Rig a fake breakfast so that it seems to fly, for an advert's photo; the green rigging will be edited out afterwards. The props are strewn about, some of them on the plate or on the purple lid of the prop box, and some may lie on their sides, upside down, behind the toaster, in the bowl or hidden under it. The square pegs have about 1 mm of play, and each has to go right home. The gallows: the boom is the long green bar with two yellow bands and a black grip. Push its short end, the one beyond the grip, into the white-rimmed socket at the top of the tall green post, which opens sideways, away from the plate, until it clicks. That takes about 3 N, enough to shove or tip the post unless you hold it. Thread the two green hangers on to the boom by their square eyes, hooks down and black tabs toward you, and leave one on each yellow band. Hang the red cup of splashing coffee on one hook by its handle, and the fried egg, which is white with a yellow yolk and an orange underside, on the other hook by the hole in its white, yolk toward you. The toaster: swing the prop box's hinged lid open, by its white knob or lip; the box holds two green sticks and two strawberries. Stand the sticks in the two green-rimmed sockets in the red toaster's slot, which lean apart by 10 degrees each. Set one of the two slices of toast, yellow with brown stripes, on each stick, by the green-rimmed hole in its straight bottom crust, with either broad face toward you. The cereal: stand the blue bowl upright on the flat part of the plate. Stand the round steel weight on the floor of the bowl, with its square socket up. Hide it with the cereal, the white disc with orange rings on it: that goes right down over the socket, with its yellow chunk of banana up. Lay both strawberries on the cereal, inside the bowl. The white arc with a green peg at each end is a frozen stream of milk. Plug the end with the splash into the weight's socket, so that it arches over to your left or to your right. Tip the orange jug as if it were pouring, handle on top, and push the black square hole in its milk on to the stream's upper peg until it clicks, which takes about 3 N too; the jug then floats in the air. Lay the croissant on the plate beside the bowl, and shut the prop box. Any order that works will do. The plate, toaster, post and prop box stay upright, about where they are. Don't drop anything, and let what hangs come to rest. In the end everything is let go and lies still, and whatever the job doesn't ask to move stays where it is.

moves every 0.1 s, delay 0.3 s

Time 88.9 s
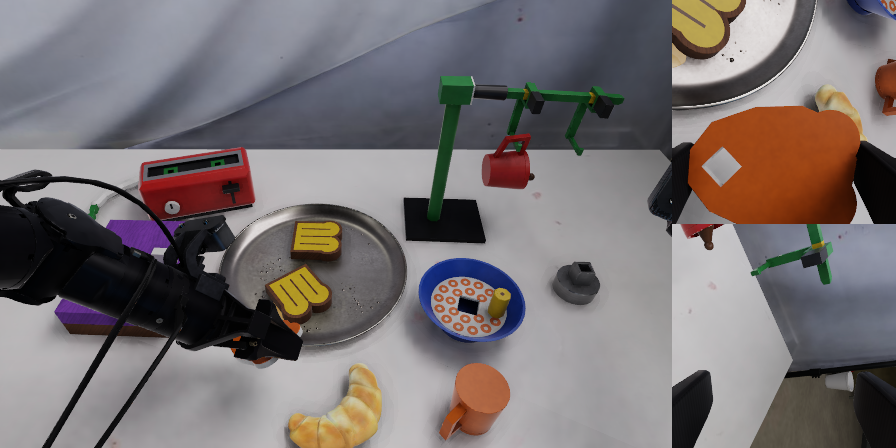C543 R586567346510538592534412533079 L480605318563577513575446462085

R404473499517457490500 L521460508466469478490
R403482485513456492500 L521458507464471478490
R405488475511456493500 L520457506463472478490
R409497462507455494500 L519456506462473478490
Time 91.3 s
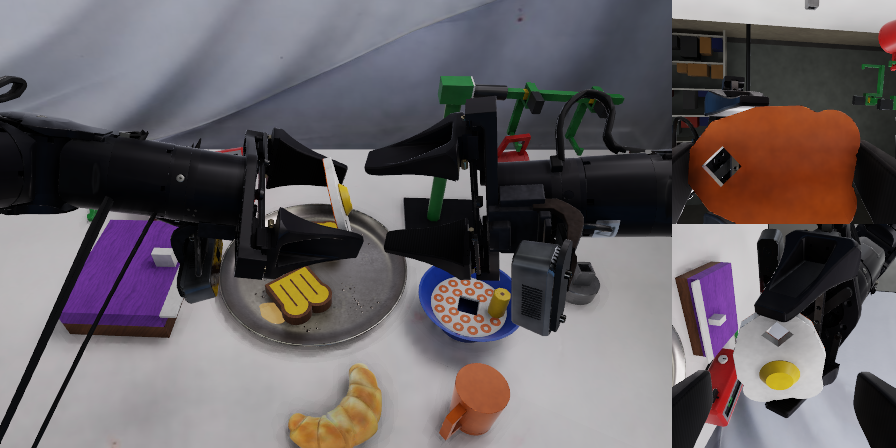C543 R507560321405523523477403503079 L501563323595529510489501599085

R492502502
R485504505501501500500
R483505507
R487504509501503500500
R490502509501503500500
R492501508501503500500
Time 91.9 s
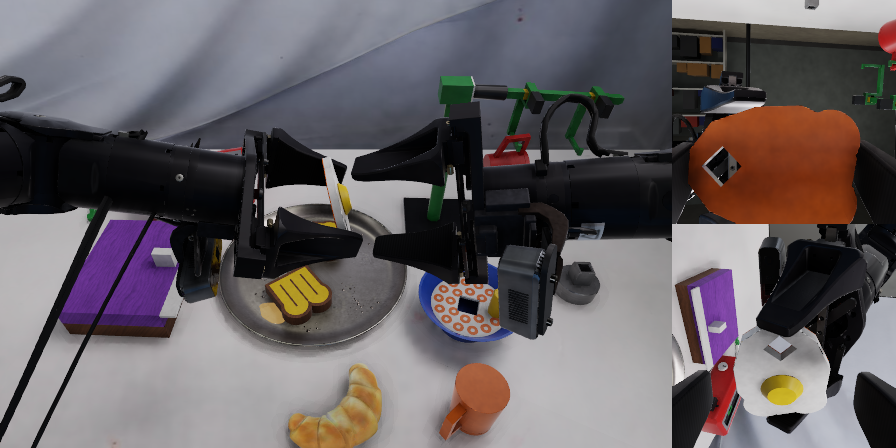C543 R504561321405523521477403503079 L501563323595529510489502599085

R492501507
R493501507
R493501507
R493501507
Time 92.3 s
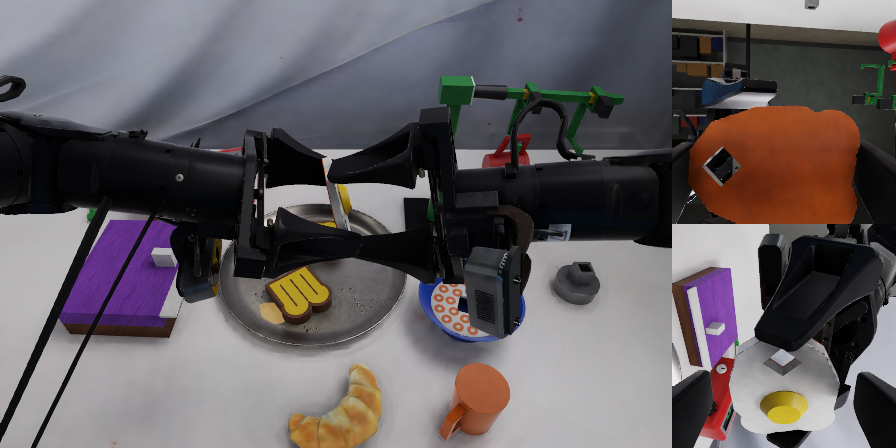C543 R500563322405523522477403502079 L501563323595529510489502599085

R495501507
R497500506
R500500505
R501499505
